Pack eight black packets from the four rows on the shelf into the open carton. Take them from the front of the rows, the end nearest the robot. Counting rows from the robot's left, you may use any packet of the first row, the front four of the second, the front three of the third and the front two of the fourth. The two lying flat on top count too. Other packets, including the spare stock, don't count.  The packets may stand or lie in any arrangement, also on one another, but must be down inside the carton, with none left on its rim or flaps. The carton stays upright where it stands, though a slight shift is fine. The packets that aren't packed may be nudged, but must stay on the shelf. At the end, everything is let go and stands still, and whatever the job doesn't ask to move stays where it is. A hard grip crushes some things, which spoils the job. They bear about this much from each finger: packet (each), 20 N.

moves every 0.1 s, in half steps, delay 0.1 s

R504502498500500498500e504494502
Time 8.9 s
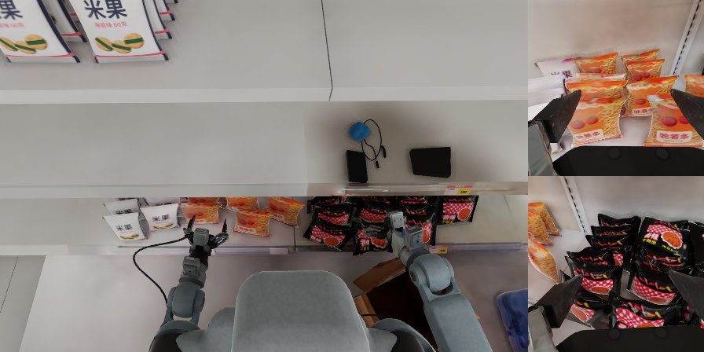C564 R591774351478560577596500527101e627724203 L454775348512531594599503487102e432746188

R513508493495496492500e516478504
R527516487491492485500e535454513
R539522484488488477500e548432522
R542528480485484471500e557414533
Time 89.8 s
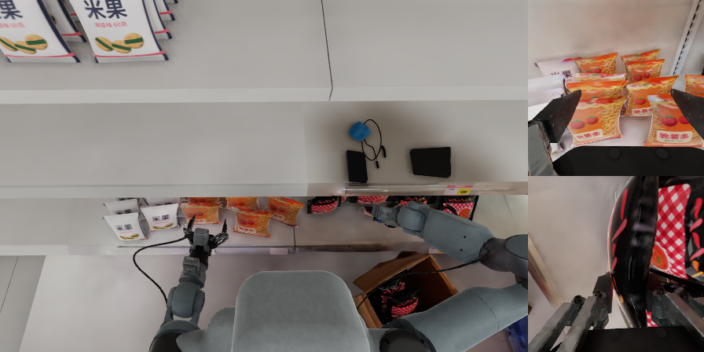C564 R614812364500591541516459590029e643678273 L454775348512531594599503487102e432746188

R498406458514478521500
R494400454516476523500
R496392460516482519500
R499388464515488513500
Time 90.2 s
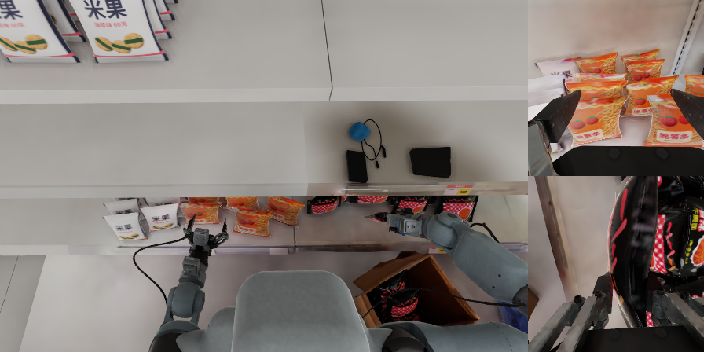C564 R614796350481587545507456589029e648682244 L454775348512531594599503487102e432746188

R498372478514494505500
R502366480510500497500
R502360484509504491500
R506360479507506487500
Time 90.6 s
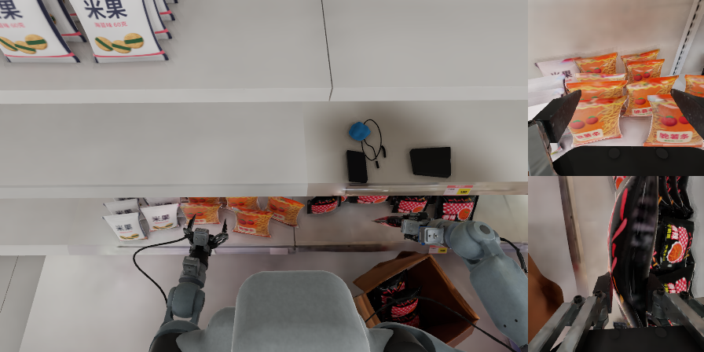C564 R615773342481586548506453588029e645694219 L454775348512531594599503487102e432746188

R504374457505502486500
R505384441504496484500
R504416415503488486500
R503440401503482488500
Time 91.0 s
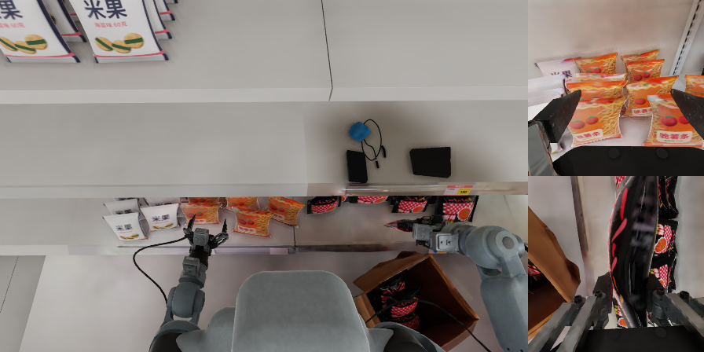C564 R615753328488588546498453588029e638699205 L454775348512531594599503487102e432746188

R504468391499480490500
R502482393499476490500e437482401
R504494409499480492500e441458411
R507500419497484494500
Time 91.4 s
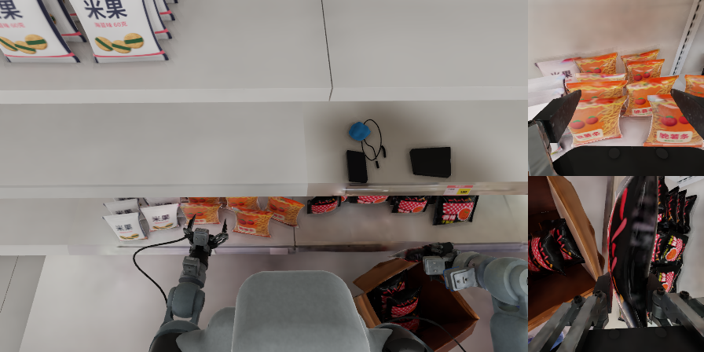C564 R615750305486590542481456588029e627700188 L454775348512531594599503487102e432746188

R503498445498488496500
R505496465500494496500e473454464
R503494488e486454477
R505496493
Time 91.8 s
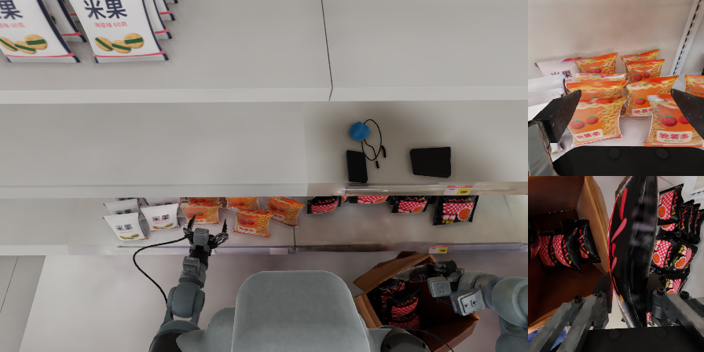C564 R615751296485591539475459588029e620695179 L454775348512531594599503487102e432746188

R505494506
R505494508
R505494508
R505494506
R505494506
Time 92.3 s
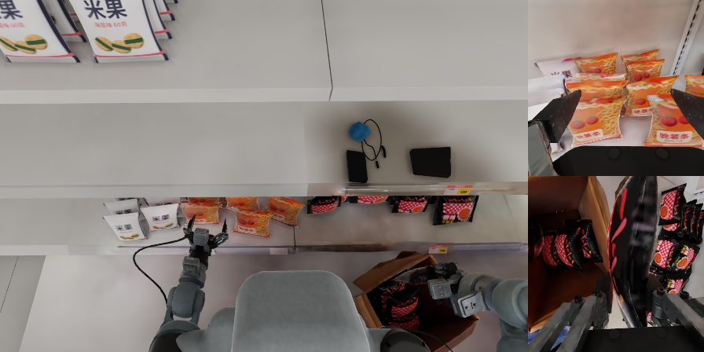C564 R615751296485591539475458587029e619693178 L454775348512531594599503487102e432746188

R502496504
hold
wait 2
R508508483498498500506
R517516466496496498500
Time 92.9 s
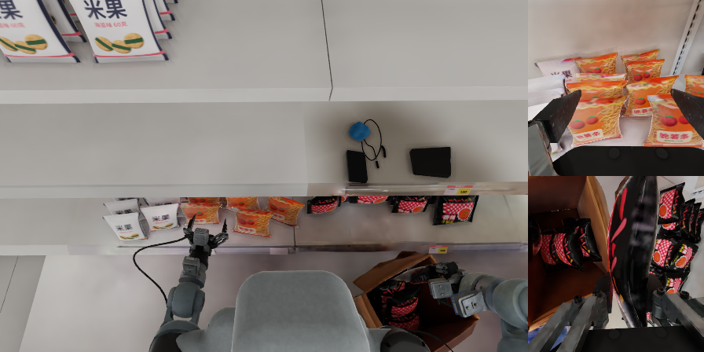C564 R616750296485591540474458587029e618691177 L454775348512531594599503487102e432746188

R530536437491494495500e462448463
R539552418487490493500e454434460
R542578412481492494500
R541594424481492492500
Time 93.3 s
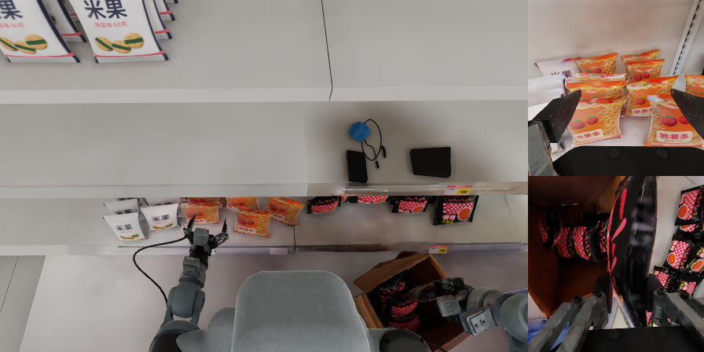C564 R624760282488594532466466588030e614685173 L454775348512531594599503487102e432746188

R529610445479492492500e517490512
R521618464477494492500e543488532
R514624473475496492500
R514626479475496492500
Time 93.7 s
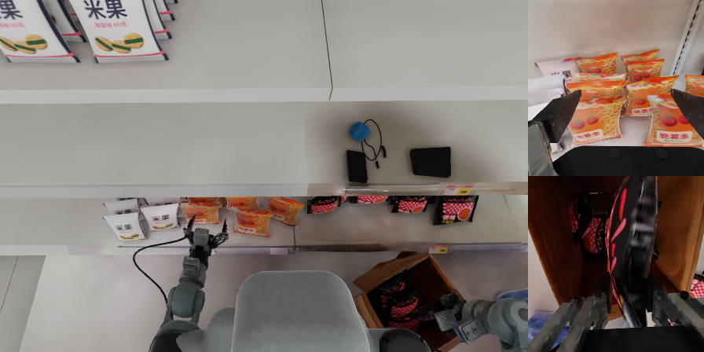C564 R631783274495598517461482590030e619685178 L454775348512531594599503487102e432746188

R511628485475496492500e582502581
R513628487475498490500e587498598
R512624483475500488500
R513620485475500488500
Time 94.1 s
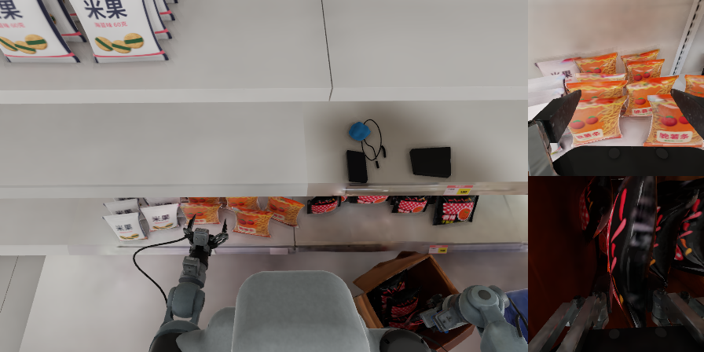C564 R634808272503600501459500591030e634686194 L454775348512531594599503487102e432746188

R507598487483498494500
R509578487492498497500
R507556485
R507542487e518494543
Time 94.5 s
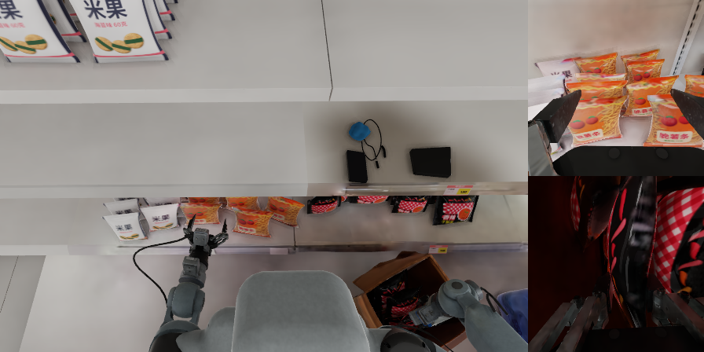C564 R634824272505600495459507591030e642688210 L454775348512531594599503487102e432746188

R505526487498500500518e511492529
R503514488496500500518
R501506488496500500513
R499502494
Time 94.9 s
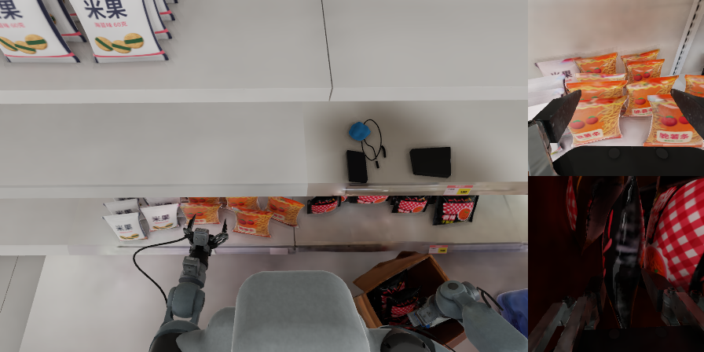C564 R635828271505600494459508591046e644687214 L454775348512531594599503487102e432746188

R500500496
R498500496
R498502496
hold
hold
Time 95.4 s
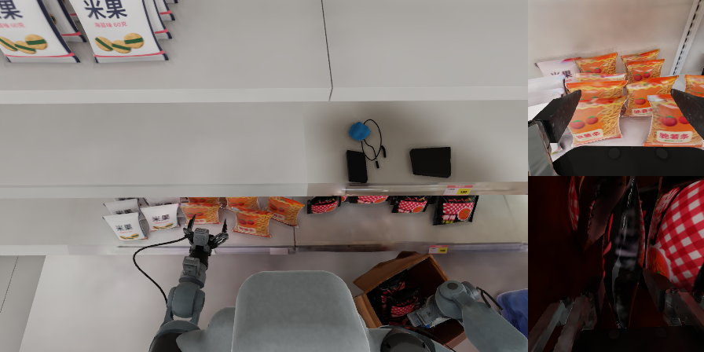C564 R635828270505600493459508591046e644687214 L454775348512531594599503487102e432746188

hold
hold
R500476502
R498452504
R491420509504502502500
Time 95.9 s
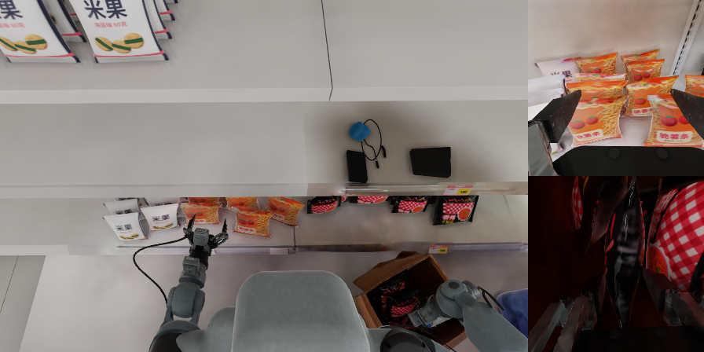C564 R635824270506600493459509591046e642687209 L454775348512531594599503487102e432746188

R485396511506502501500
R476380518516506504500
R464372523523508510500
R462368522525510512500e426478400
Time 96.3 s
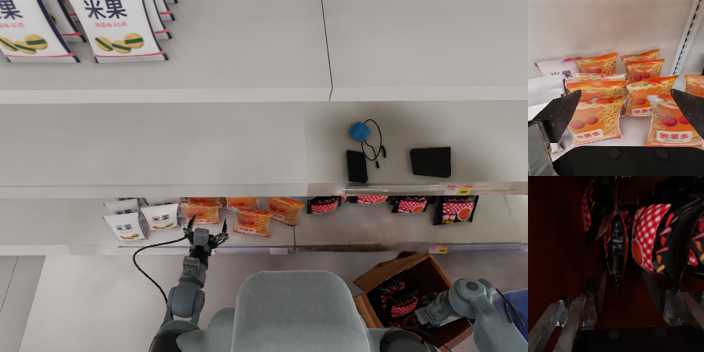C564 R630801273501600501463499593046e633685193 L454775348512531594599503487102e432746188

R464366525529510509500e424478413
R471370533529510509500
R476372542529512509500
R505404578527516506509
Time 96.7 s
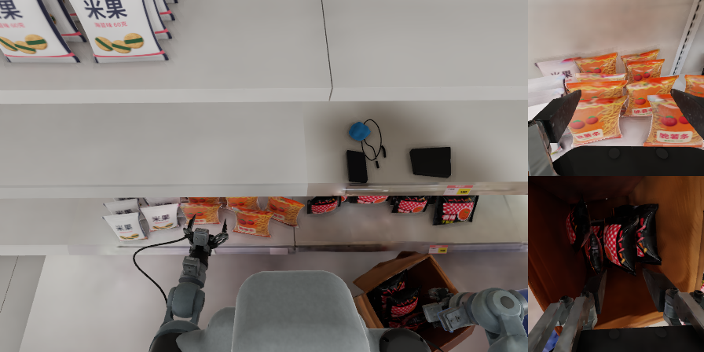C564 R623775280492597521472477593046e622684180 L454775348512531594599503487102e432746188

R530436606524518504509
R548474624520518502514
R560498623516518501509
R560512623514516501513e570502586
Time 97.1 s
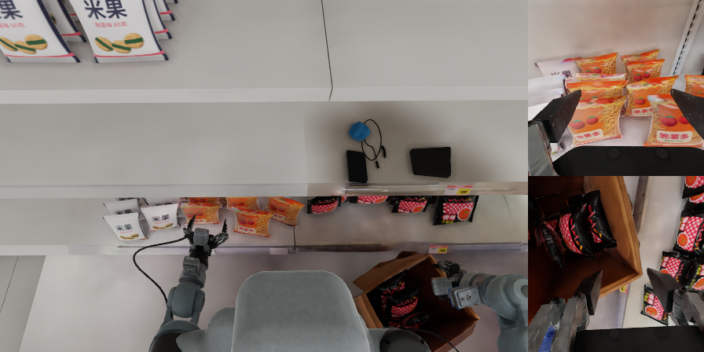C564 R630767303494593536485463592061e628687187 L454775348512531594599503487102e432746188

R561514621514518501509e562496589
R557526619512516501512
R551534620510514501507
R543548617508512501508
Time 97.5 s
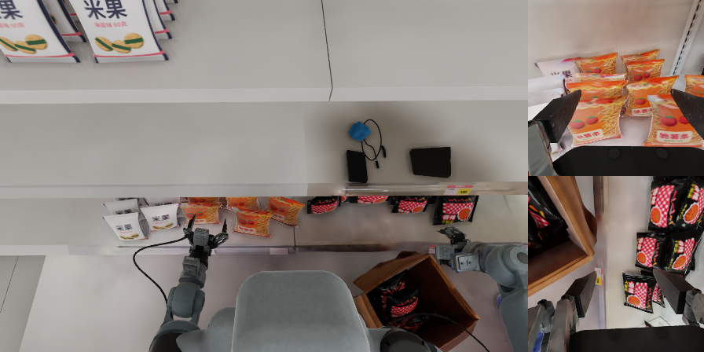C564 R641771329498589546495454589074e640687206 L454775348512531594599503487102e432746188

R537556615508510501505
R530572608506506499505
R524580606504504500500
R519588597502502500500
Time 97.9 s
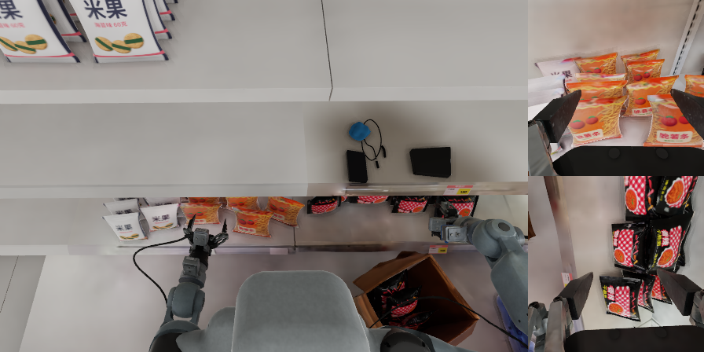C564 R644784354498585552499448585080e648684231 L454775348512531594599503487102e432746188

R516592591
R517586575500500496500
R514574565
R516556541
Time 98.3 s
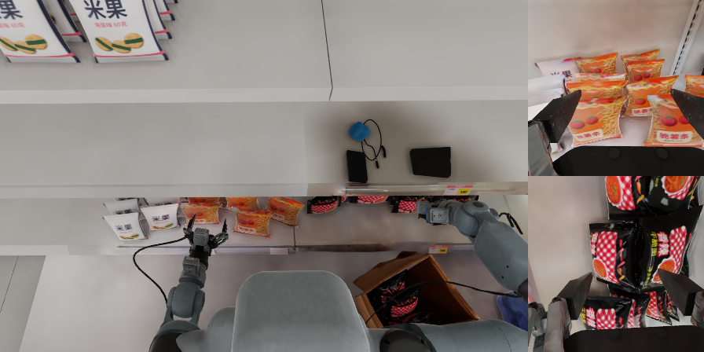C564 R645799372499585553499447585080e648680257 L454775348512531594599503487102e432746188

R513538529500500498500
R511520511
R506510499
R502504498
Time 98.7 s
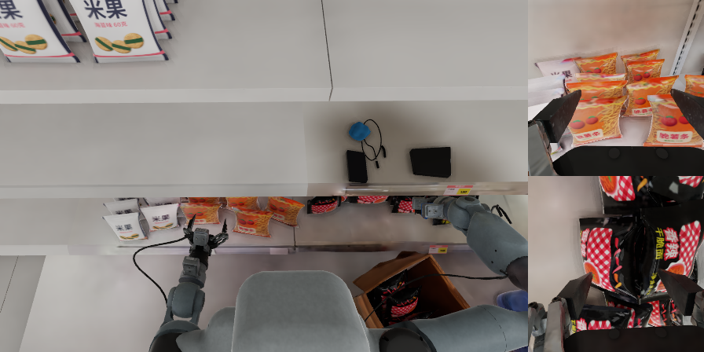C564 R647804376499585553498447585080e646681266 L454775348512531594599503487102e432746188

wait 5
R500518500496498500500
R500534498494498501500
R502546498492498499500
R504552498490498499500
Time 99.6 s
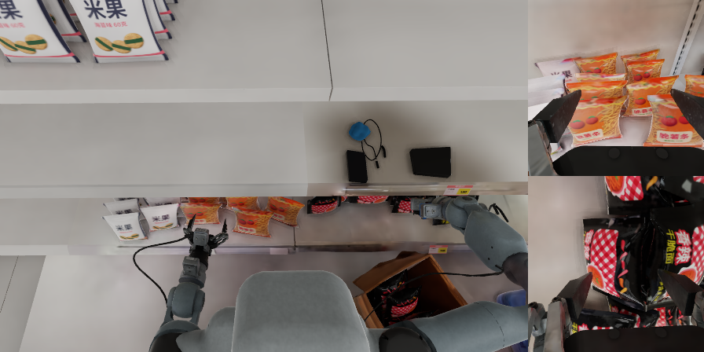C564 R646810375498586550498450586080e645682271 L454775348512531594599503487102e432746188

R502544500494498499500
R506532499496498498500e485498538
R506516481e495486514
R507498471
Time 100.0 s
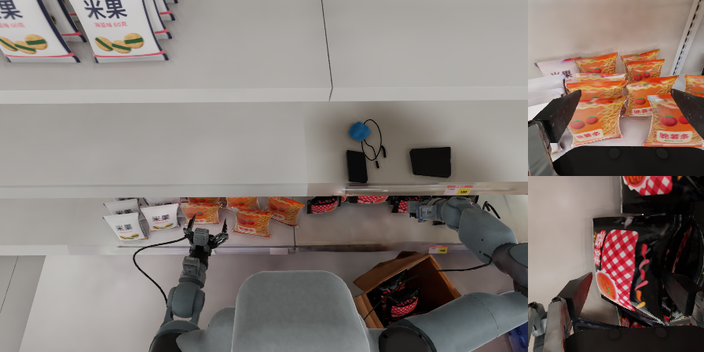C564 R646816375498588547496453588081e643683276 L454775348512531594599503487102e432746188

R504498457496500498500
R502504456494500501500
R499522472490500501500
R500540482488500499500
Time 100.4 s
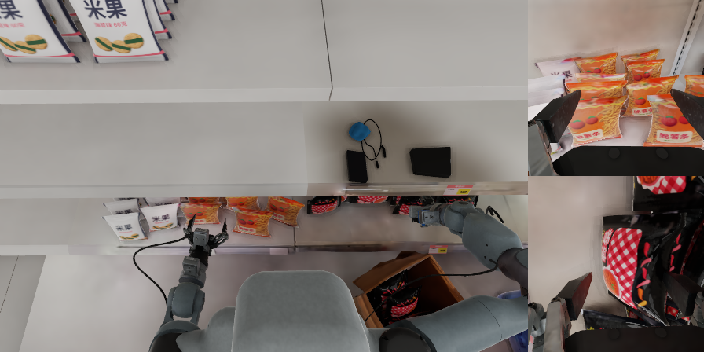C564 R647817368498590544497456590081e643682275 L454775348512531594599503487102e432746188

R499542494488500497494
R504538496488500499494e477506550
R506522497494500499487e483500536
R510504499498500496487
